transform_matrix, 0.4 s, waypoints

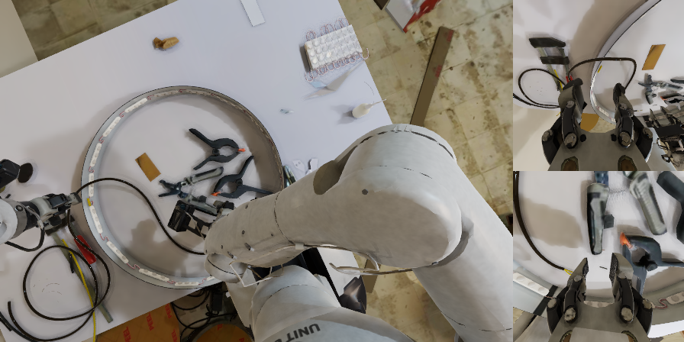R 273 98 43, 19 19 -96, 70 -71 0, 39. L 448 405 141, 4 2 -100, 18 -98 -1, 52. Camera 341 -40 759, 0 0 -100, -40 -91 0
right matrix: 0.688 0.700 0.192 0.273 0.675 -0.714 0.185 0.098 0.267 0.002 -0.964 0.043; gripper: 0.039
left matrix: 0.983 0.182 0.037 0.448 0.181 -0.983 0.020 0.405 0.040 -0.013 -0.999 0.141; gripper: 0.052

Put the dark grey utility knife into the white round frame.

right matrix: 0.884 0.420 0.204 0.246 0.410 -0.907 0.093 -0.005 0.225 0.002 -0.974 0.112; gripper: 0.040
left matrix: 0.983 0.182 0.036 0.448 0.182 -0.983 0.021 0.405 0.040 -0.014 -0.999 0.141; gripper: 0.053
